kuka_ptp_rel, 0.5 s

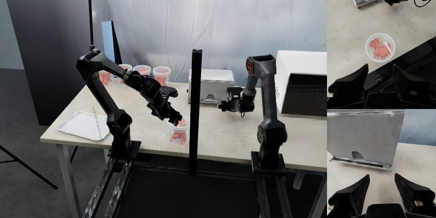R joints 19 120 -37 1 -49 2, 421 -162 46, 84 25 -48, 29 -96 0, 65. L joints -105 61 -35 31 63 -87, 58 105 159, 44 -25 -86, -49 -87 1, 65. Camera -966 -34 836, 85 14 -52, 16 -99 0

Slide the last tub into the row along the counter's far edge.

R: GRIP(64.0)
L: PTP_REL {A1 -2.25, A2 -0.39, A3 1.24, A4 0.21, A5 -0.06, A6 -1.86}
L: GRIP(64.4)
